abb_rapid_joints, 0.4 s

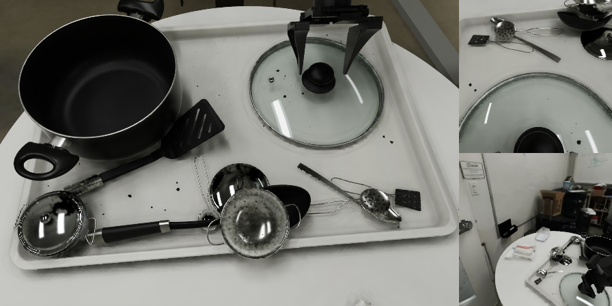R joints 22 144 73 27 15 17, 491 160 59, 75 1 -67, -2 -100 -4, 74. Camera 901 0 539, -45 0 -89, 0 100 -1
MoveAbsJ [21.7,144.2,73.1,27.3,15.4,17.1], vmax, fine, tool0;
g_MoveTo 74.0;

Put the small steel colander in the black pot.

MoveAbsJ [21.9,142.4,72.2,26.5,15.9,15.1], vmax, fine, tool0;
